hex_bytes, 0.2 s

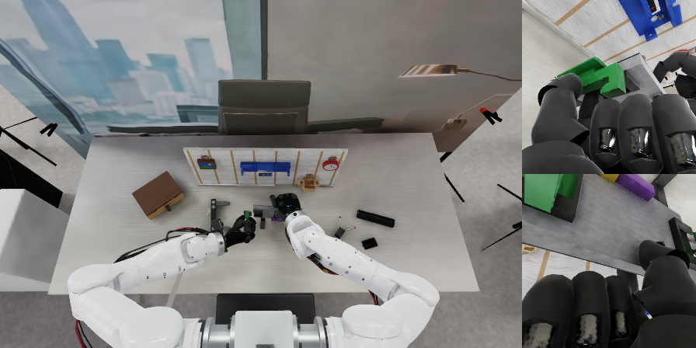R 34 1085 408, -49 87 7, -11 2 -99, 12, tips -12 -137 189, -5 -154 187, -19 -118 105, -9 -115 98, 5 -116 88. L -71 1137 388, 10 49 87, 99 -2 -10, 9, tips -10 147 195, -8 159 187, -13 122 113, 1 121 103, 13 122 90. Camera 1233, -1 89 45, 100 2 0

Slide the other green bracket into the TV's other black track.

800800800800800800FFF8008008008008008008008008008008008008008008007FE7FF7FC800800800FFF800800800800800800800800800800800800800800800
